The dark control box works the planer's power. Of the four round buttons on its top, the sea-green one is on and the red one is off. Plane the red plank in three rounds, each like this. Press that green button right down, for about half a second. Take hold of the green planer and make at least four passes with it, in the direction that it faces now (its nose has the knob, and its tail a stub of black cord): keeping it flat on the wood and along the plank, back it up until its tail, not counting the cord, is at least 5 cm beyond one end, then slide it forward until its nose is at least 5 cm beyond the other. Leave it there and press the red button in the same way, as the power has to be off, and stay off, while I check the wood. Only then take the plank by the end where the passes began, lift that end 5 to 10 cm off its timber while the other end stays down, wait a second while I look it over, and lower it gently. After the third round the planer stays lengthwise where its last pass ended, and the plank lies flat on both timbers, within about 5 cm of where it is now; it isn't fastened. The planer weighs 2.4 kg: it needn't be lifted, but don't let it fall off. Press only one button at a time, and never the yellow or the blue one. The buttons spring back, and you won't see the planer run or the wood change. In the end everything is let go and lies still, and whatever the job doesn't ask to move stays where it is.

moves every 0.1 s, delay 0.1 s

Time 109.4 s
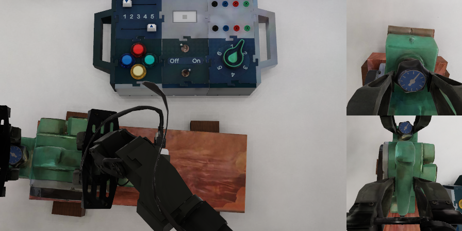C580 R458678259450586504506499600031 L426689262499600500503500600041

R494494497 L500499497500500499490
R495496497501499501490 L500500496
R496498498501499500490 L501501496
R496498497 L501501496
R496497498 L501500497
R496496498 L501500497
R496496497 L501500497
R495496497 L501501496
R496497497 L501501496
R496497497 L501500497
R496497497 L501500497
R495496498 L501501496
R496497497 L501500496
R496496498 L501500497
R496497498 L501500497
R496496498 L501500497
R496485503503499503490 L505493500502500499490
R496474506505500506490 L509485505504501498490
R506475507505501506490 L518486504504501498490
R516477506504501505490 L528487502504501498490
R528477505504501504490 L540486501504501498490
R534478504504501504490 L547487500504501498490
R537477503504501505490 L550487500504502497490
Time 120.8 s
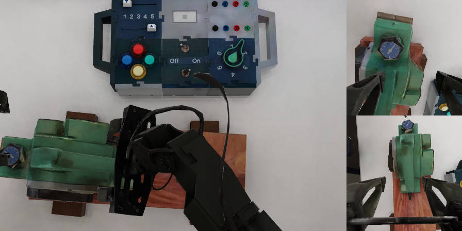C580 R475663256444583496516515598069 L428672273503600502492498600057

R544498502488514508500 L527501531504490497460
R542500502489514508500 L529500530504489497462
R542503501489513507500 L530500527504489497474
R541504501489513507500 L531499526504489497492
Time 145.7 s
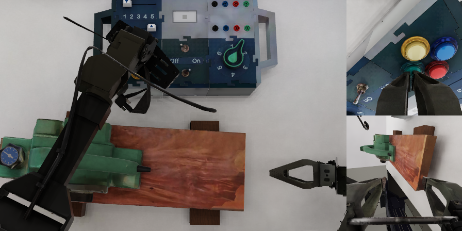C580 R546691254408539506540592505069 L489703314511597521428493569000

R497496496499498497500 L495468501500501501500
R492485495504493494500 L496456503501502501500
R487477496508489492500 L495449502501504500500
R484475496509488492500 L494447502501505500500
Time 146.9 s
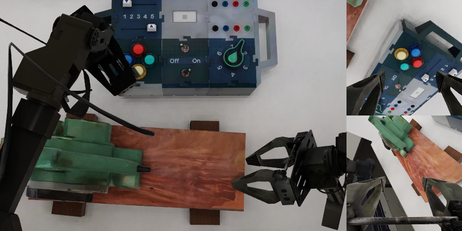C580 R524669253421561493545565561069 L471676303509599513451493587069

R466498505508493492500 L460492480499510502500
R465499505508493492500 L460492480499510503500
R465499506508493493500 L461494480498510503500
R465499507508494493500 L461495480498510503500
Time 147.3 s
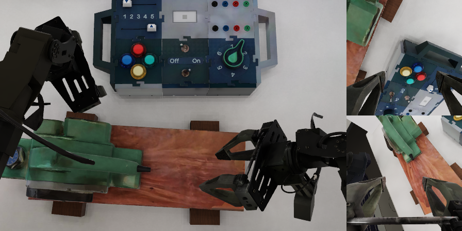C580 R511665254427568492540552575069 L458674295508599510464493593069

R465500507508494492500 L461495480498510503500
R464502507508494492500 L461495479498510502500
R464504507507493492500 L461497478498510502500
R464505508507493492500 L461497478498510503500
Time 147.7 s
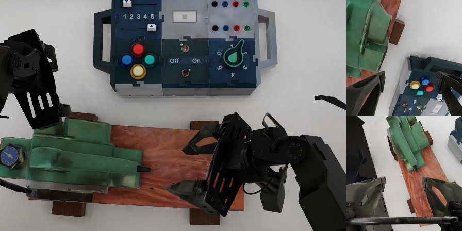C580 R497661254433574494533537587069 L446672288507600507478495597069

R464505508508494492500 L462499477497510503500
R463505509508494492500 L462499477497511503500
R463506509509493492500 L463502475497510503500
R463507509509493492500 L465503473497510504500
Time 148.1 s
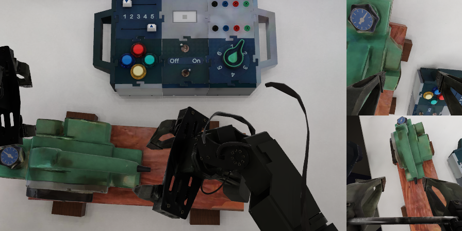C580 R484658255440580496524523594069 L434671279505600504492497600069

R476508508505497494500 L476503482498506503500
R478510508505497494500 L482507481498505502500
R479512510506497494500 L485510479498505502500
R477512508506497494500 L486510479498505502500
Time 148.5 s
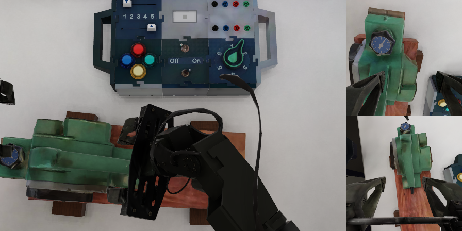C580 R475657256445583499516511598069 L428671272503600502501498600069

R485511506503499496500 L489508486499503502500
R489515507502500497500 L492509488499502501500
R492517509503500497500 L494510489499502501500
R492519508503500496500 L494510488
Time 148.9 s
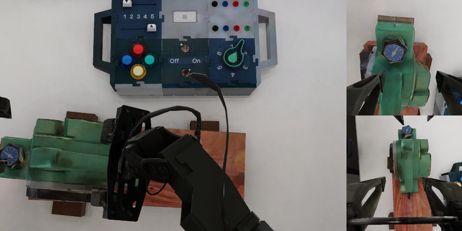C580 R470658256447585502511505599069 L427673267502600502505498600069

R493518506503500496500 L495509490498501501500
R494517506502500497500 L495508491
R495515507501500498500 L495508493498501501500
R496516507501501498500 L495507493
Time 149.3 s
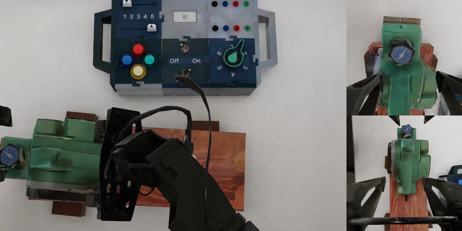C580 R468660256449586503508501600069 L426674264502600501506499600069

R495515506501501498500 L495507493498501501500
R494515506502500497500 L495508494
R496514506 L495507495
R498512506 L495506497
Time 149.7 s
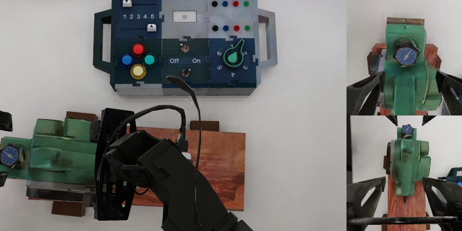C580 R466662256450587504506499600069 L426675263502600501507499600069

R499511506 L495505498
R499512506 L495505498
R500512506499503499500 L495505498
R500511506499503499500 L496505498
R499511505 L496505499
R500512505 L495505499
R500512506 L495505499
R500512506499503499500 L496505499
R499511505 L495505499
R500511506499503499500 L496505499
R500511505 L495505499
R500512505 L495505499
R501512505499503499500 L496505499
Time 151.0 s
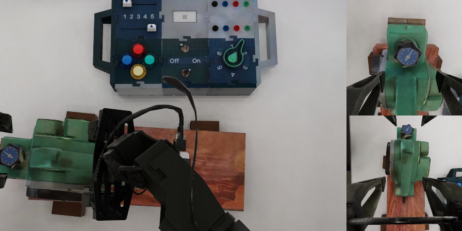C580 R466662256450587504506498600069 L426676262502600501507499600069

R501511506 L497505499
R500512505 L498505499
R500512504499502498500 L498505499
R500512504499502499500 L497505499
R500511504499502499500 L497504499
R501512505499503498500 L499504499
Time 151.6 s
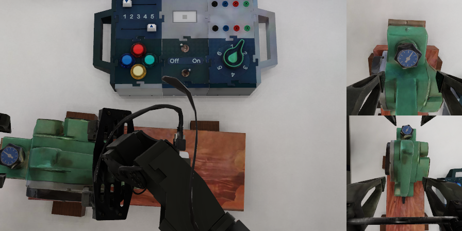C580 R466662257450587505505498600069 L425676262501600501507499600069

R501512505499503498500 L499504499
R501513504498503499500 L499504499
R500511505498503499500 L500504499
R501512505498503498500 L500504499
R501512505498503499500 L500504500
R500512506499503499500 L500504500
R501512506499503499500 L500503500
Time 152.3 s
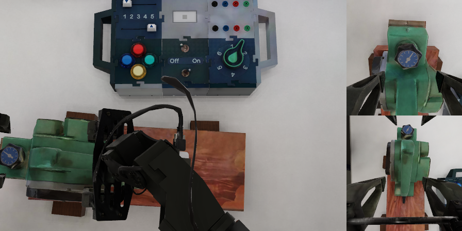C580 R466662257450587505505498600069 L425676262501600501507499600069

R501512506499503499500 L500504499
R501512505499503499500 L499503500
R497523507499503498500 L496513500
R492534509499503498500 L494523501
R488543509498502498500 L493530501
R489542508498502498500 L495529501
R492533506498503499500 L497522500
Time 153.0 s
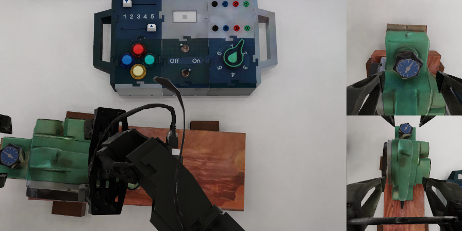C580 R462670258451587504505498600069 L423683263501600501507499600069

R492528505499503499500 L499519499
R493527504499503499500 L500518499
R494527504499502499500 L499517499
R496525503498502498500 L500515498
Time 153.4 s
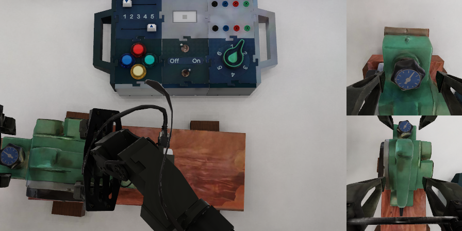C580 R459675259450587505505497600069 L423688263501600501507499600069

R497523503498503498500 L500512499
R497520503499503499500 L499510498
R497517504499503499500 L500510499
R498518504499503499500 L500510499
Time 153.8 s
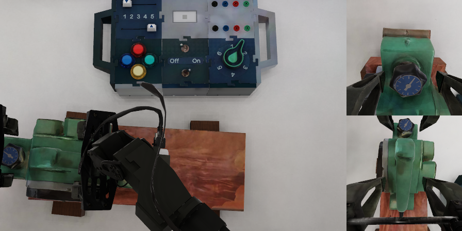C580 R458678259450587505505497600069 L423690263501600501507499600069

R498518503498503499500 L500511498
R497517504499503499500 L500511498
R498515504 L500508498
R499513504499503499460 L499506498499501500460
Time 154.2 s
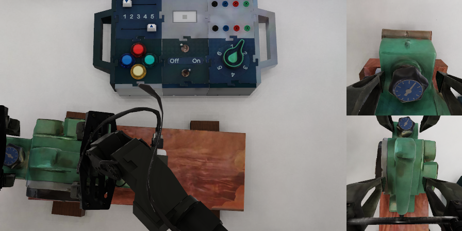C580 R457680259451587504505498600069 L423693263501600501507499600069

R501511505499503499460 L500505498499501500460
R501510505499503499460 L500504499499500500460
R501512502498502499462 L500503502500500500461
R502512503498503499466 L500503502500500500462
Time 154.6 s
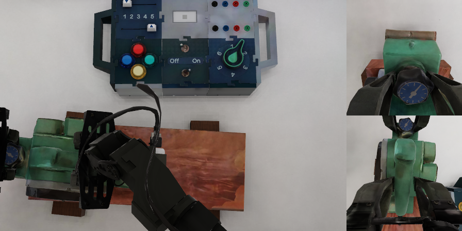C580 R457680259450587505504497600034 L423693262501600500508500600039

R501512502498503499466 L500503502500499500462
R501512502498504499466 L500503502
R501512502498504499490 L500503502
R502512503498504499490 L500503502
R502512503498504499490 L500502502
R501512502497503499490 L500503502
R502512503498504499490 L500502502
R502513503498504499490 L500502502
R502513503498504499490 L500503501
R501512502498504499490 L500502502
R502512503498504499490 L500503501
R502512503498504499490 L500503501
R502512503498504499490 L500502502
R502512503498504499490 L500502502
R502512503498504499490 L500502502
R501512502498504499490 L500502502
R502512503498504499490 L500502502
R501512502498503499490 L500502502
R501512502498503499490 L500502502
R499494507500504502490 L502493505503500500490
R498478512502505504490 L504485508505500499490
R508479512502505504490 L514486507505500499490
R518481513502505504490 L524487506504500499490
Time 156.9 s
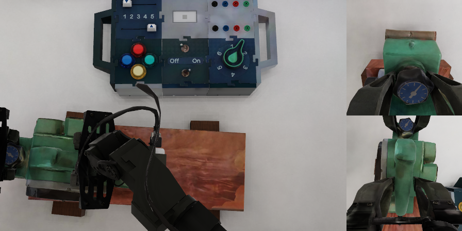C580 R457680259451587505504497600033 L423693262501600500508500600039

R529483510502505504490 L536487504504500499490
R538484510502505503469 L544487503504500498490
R542484509502505503469 L548487502504501498490
R544484508503505504469 L550487501504501498490
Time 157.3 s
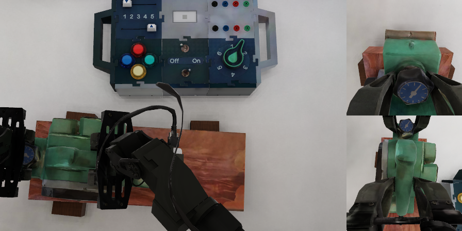C580 R467679259451587504504497600031 L434693262500600500507500600039

R535485509503505504490 L541487501504501498490
R535485509503505504490 L541488502503501498490
R538485509503505504490 L544488501503501498490
R533487508503505503490 L540489501503501498490
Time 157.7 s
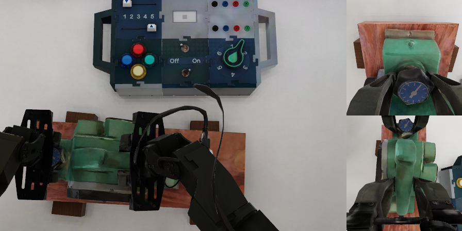C580 R480679259450586505505497600031 L446692261501600502507498600039

R535487507503505503490 L542490501502501498490
R538488507503504503490 L545490500502501498490
R533488508503504503490 L541490500502501498490
R535489507503504502490 L543490500502501497490
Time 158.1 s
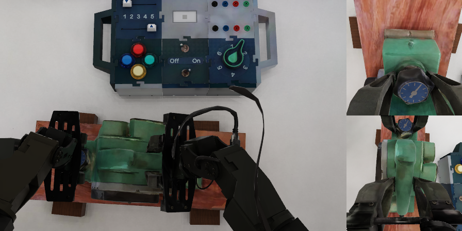C580 R491679258450586505505496600031 L458692260501600502506498600039

R538489506503504503490 L545490499502501497490
R534490506503504502490 L541490499502501497490
R535491506502505502490 L543489498502501498490
R538493505502504502490 L545489498
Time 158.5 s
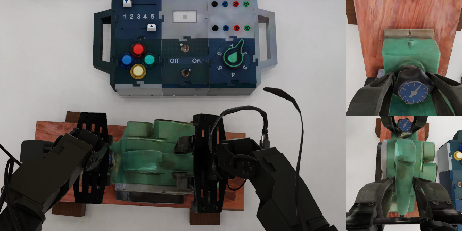C580 R502679258450586506505496600031 L469692260501600502506498600039

R535492505502504502490 L541489498501501498490
R537494504502504501490 L543488498502502497490
R539495504502504501490 L545487498502502497490
R534495504502504501490 L541488498502501497490
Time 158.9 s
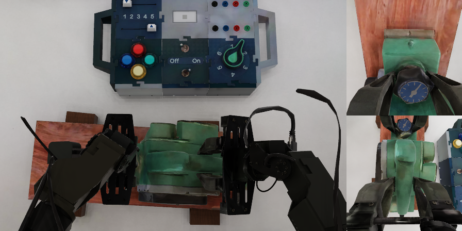C580 R514679257450586506505496600031 L481692259501600502506498600039

R536495503502504501490 L542487497502501497490
R537496503501504501490 L544486497502501497490
R537497503501503501490 L543486497502501497490
R533497503501503500490 L539487496501501497490
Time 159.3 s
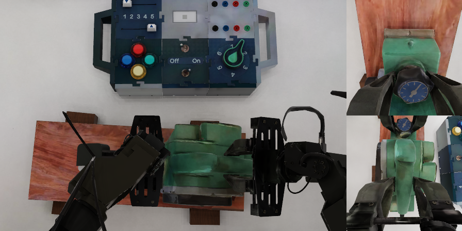C580 R526679257450587506504496600031 L492692258501600501506499600039

R508495502501503501490 L512488501501501499490
R485493502501502503490 L488489505501499500490
R480493503502502503490 L482489507
R469493503501501503490 L472489506
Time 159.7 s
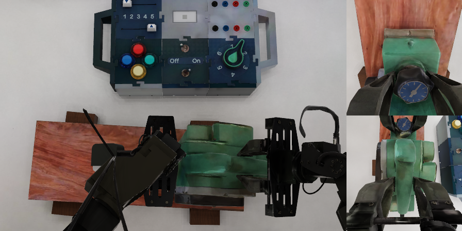C580 R527679256450587506505496600031 L493692258500600501507499600039

R462492505502501503490 L465488507
R454490507502501503490 L458488508502498499490
R451489509502501503490 L454488509503498499490
R460489510503500503490 L462487508503498499490
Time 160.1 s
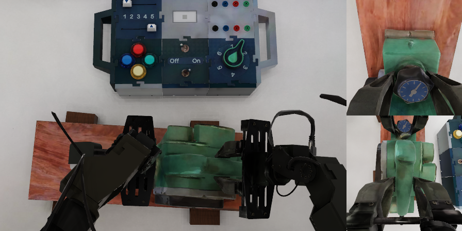C580 R515679256450586506506496600031 L482693258500600500508500600039

R460488510503501503490 L463488509503497499490
R457487510503501503490 L461487509504498498490
R461486510503501504490 L465488509504498498490
R459486509503501504490 L463488509504498499490
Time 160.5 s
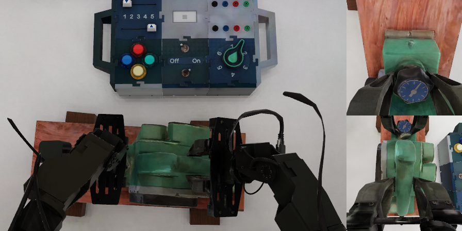C580 R503679257450586506506496600031 L470693259500600500508500600039

R457486510503501504490 L460489509503498499490
R460485509503501504490 L464489508503498499490
R459486509503501504490 L462489508503497499490
R456485509503501503490 L460489509504497499490
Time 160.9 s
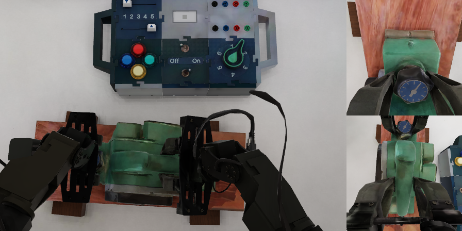C580 R492679257449586506506496600031 L459693259500600500508500600039

R460485508503501504490 L464489508504497499490
R459485508503501504490 L462489508504497499490
R456484508502501504490 L459490508504497499490
R459483508502501504490 L463489508504497499490
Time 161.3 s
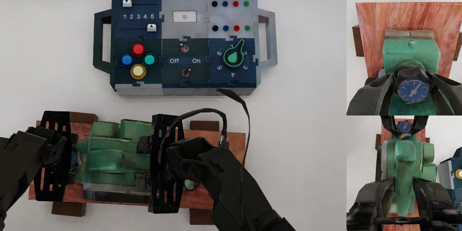C580 R480679258449586506506496600031 L447693260501600500508500600039

R458483506502501504490 L462490508503497500490
R456482507503501504490 L459489509504497500490
R460483506503501504490 L463489507504497500490
R458482505503500504490 L462489507504497500490
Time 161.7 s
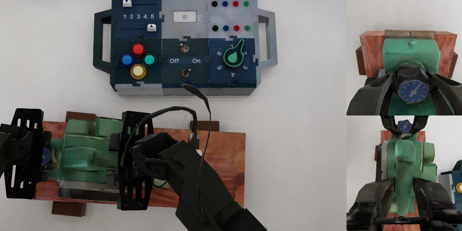C580 R469679259449586506506497600031 L435693261500600500508500600039

R458481505503500504490 L461489507504497500490
R467482504502500505490 L470489507504497500490
R470482504502501505490 L474488506504497500490
R471482504502501504490 L475488507504497500490
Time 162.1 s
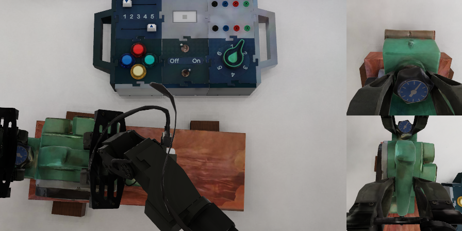C580 R460678260449586505505497600031 L426693262501600501507499600039

R475482503502501504490 L479489506504498500490
R486488502502501503490 L488491504503498500490
R494493502501501502490 L495494503
R497496502500501501490 L497495502502498500490
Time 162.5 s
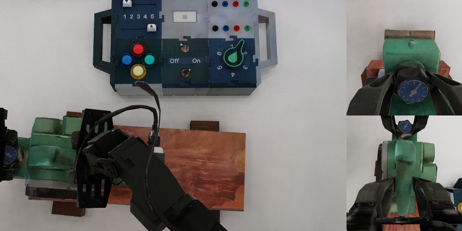C580 R456678260450586505505497600031 L423693262501600501507499600039

R498499502 L498496501
R499500502500501500490 L499498501500498500490
R500502502 L499499500
R501504502499501499490 L499499500
R502506502 L500500499
R502507502 L500501498499499500490
R503510502499501498490 L501502499
R503510502 L500502499
R503510502 L500501498
R503510502 L500501498
R503509502 L500502499
R503509502 L501502499
R503509502 L500502499
R503509502 L501502499
R503509502 L501502499
R503508502
R503508502 L501502498
R503508502 L500501498
R503509502 L500502499
R503508502 L500502499
R502508501 L500502499
R503509502
R502509501
R502508501
R503508502
R501494506501502501490 L502494502501499499490
R499479510502503503490 L503487506504499499490
R499477511503503504490 L504486507504499499490
R509479510503502504490 L513486505504500499490
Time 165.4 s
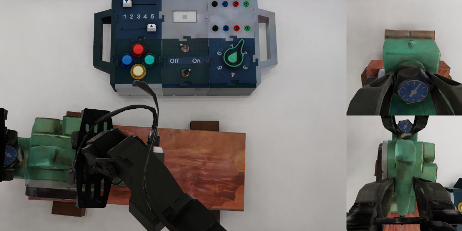C580 R456678260451587504505498600031 L423693262500600501507499600039

R518480510503503504490 L523487504504500498490
R530480508503503504490 L535487504504500498490
R538480507503503503490 L544487502504501498490
R542481506503503503490 L547487501504501498490
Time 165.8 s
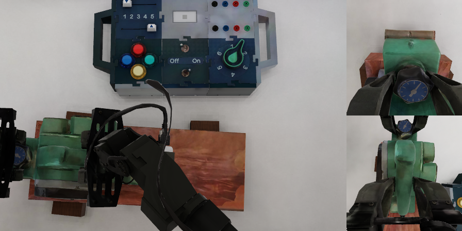C580 R464679260451587504505498600031 L430693261500600501505499600039

R543481505503503504490 L549487500504502498490
R535481506503504504490 L541487501503502498490
R535482506504504504490 L541487502503503498490
R537481506504504504490 L544488502503503497490
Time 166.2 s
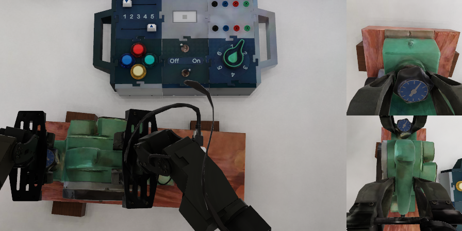C580 R476678259451587504504497600031 L442692260500600501504499600039

R533483506503504504490 L541488502503503497490
R535483506503504504490 L543488502503503497490
R538483505504503504490 L545487501503502498490
R534484505504503503490 L542488501503503498490
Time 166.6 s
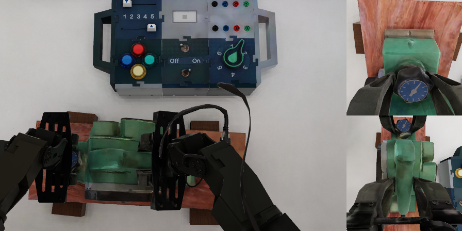C580 R488678259450587505504497600031 L454692259501600501504499600039

R535484506504504503490 L543487501503503497490
R537485504503503503490 L544487501503503497490
R533485505503503503490 L541487501503503497490
R536486505503503503490 L543487500503503497490
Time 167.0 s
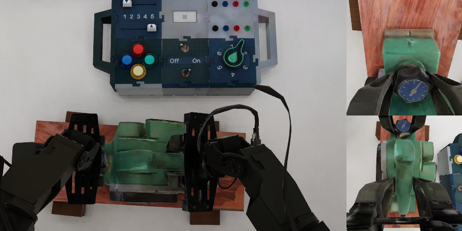C580 R500678258451587505504497600031 L466692259501600501504499600039

R538488504503503503490 L545487500503503498490
R534488503504503502490 L542486500503503497490
R536489502503504502490 L543485499503504497490
R539490502503503502490 L545485499502504497490
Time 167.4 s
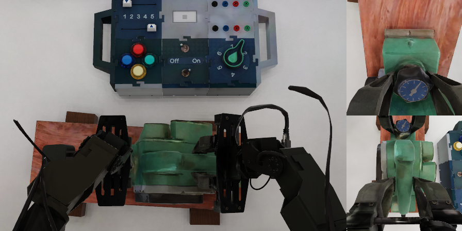C580 R511678258450587505505497600031 L477692258501600501504499600039

R535490503503503502490 L542485499502503497490
R536491503503503501490 L542485498502503497490
R536492502503503501490 L543485498503503497490
R536492502503502501490 L542484497503503497490
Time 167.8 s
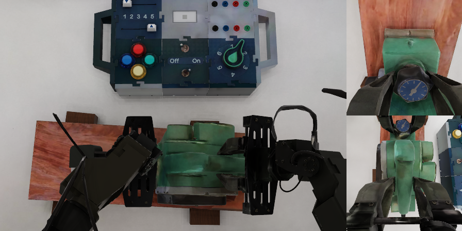C580 R523678257450587505505497600031 L489692258501600501504499600039

R532492501503502501490 L539484497503503497490
R508491502502502502490 L512485503502502498490
R485489502502501503490 L489487507502502499490
R480489502503501503490 L482488508502501500490
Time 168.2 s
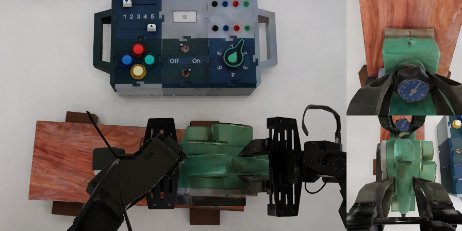C580 R529679256450587505505497600031 L495692257501600501504499600039

R469489503503501503490 L472487507
R461487506503501503490 L464486508
R453486507503500503490 L456487508
R449485508504500504490 L453487509503500498490
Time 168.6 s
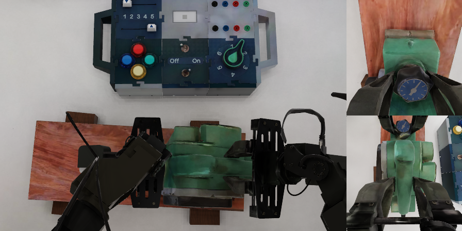C580 R519678256450587505506497600031 L486693257500600500505500600039

R458486508504500504490 L462487509503499498490
R458484509504500504490 L462487509503499499490
R456484509504500504490 L460487508503499499490
R459483508504500504490 L464488508503500499490
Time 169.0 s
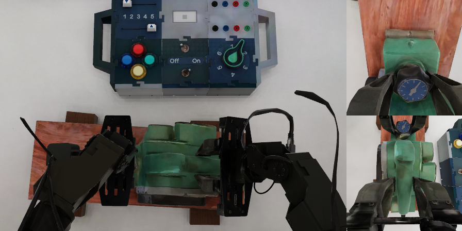C580 R507678257450586506506497600031 L473692258500600500505500600039

R457482507504500504490 L461488508503500499490
R454482508504500504490 L459488508503500499490
R459481508504500504490 L464488508504499499490
R457481507504500505490 L462488508504499499490
